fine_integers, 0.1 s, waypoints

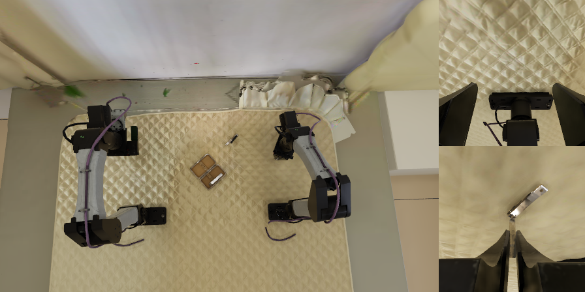R 226 -260 43, 1 1 -100, -41 -91 -1, 7. L 242 329 185, 18 0 -98, -1 -100 0, 86. Camera 70 -11 1111, 19 -1 -98, -3 -100 0
22594,-26037,4261,-30587,6540,-68,668,24218,32884,18476,31274,-100,2805,8617

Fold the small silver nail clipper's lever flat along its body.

22627,-26041,3771,-27753,14736,192,0,24228,32894,18529,31290,-137,2726,8686
